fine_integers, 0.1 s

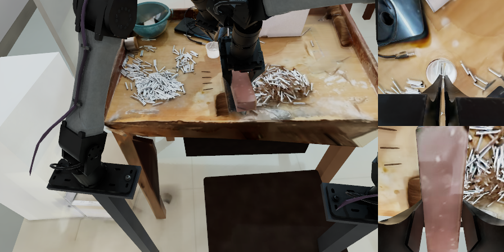R 293 -17 67, 39 6 -92, 20 -98 2, 50. L 481 64 71, 51 -27 -82, -54 -84 -5, 3. Camera -253 2 559, 60 15 -79, 14 -99 -8
29315,-1728,6680,-30433,-3104,-6246,4989,48082,6385,7120,27650,-8327,8919,258

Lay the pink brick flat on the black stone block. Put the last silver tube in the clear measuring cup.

30366,-549,7799,-30106,-2446,-7283,844,49248,5927,6149,27541,-7924,9530,0
